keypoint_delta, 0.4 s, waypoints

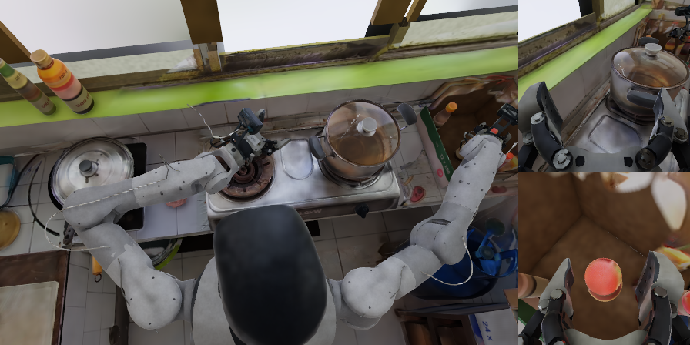R 807 1012 560, 62 50 60, 69 0 -72, 71. L 43 821 482, 79 0 61, 61 0 -79, 108. Camera 1207, -2 93 38, 100 2 0

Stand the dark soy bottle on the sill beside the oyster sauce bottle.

R500502501539501460461501541 L500500500503500496497500504
